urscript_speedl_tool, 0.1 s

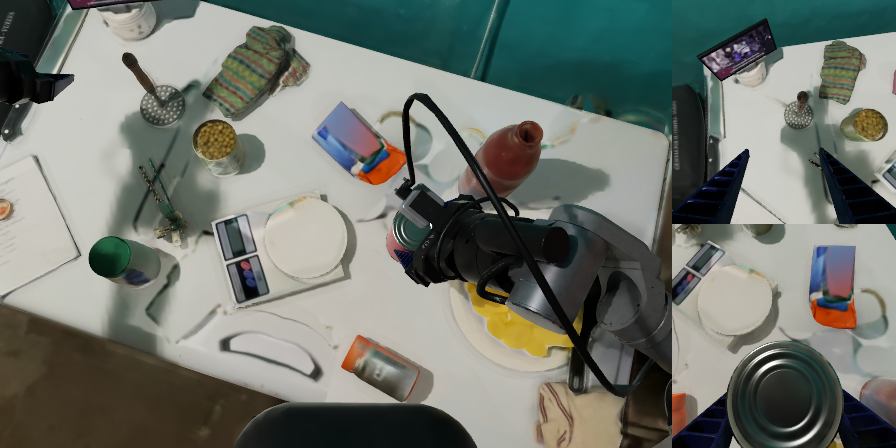R 116 777 171, -46 82 34, 59 0 80, 75. L -396 653 375, 26 79 55, 91 0 -42, 72. Camera 910, 0 97 23, 100 0 0

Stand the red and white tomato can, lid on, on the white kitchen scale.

speedl(in_tool([0.007, -0.014, 0.008, 0.01, 0.02, -0.03]), a=5) # right
rq_move(172) # right
speedl(in_tool([0.000, 0.000, 0.000, 0.00, 0.00, 0.00]), a=5) # left
rq_move(76) # left
